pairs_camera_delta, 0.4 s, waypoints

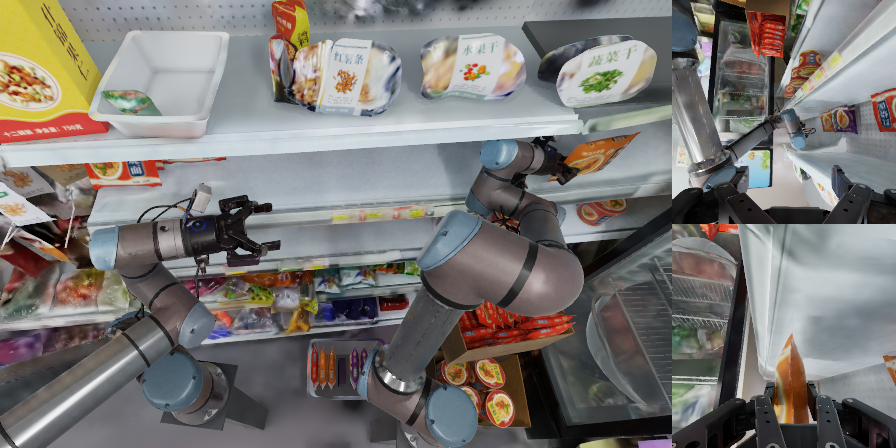R 643 -161 1001, 88 2 48, -26 -83 50, 38. L -120 2 733, 95 -14 28, -27 -82 50, 87. Camera 2042, 3 -52 -85

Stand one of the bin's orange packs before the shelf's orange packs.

R: position x=-6 y=-102 z=+76 rotation rx=+0.0 ry=+0.1 rz=+0.1 grip=-38 | L: rotation rx=+0.1 ry=+0.0 rz=+0.0 grip=+1
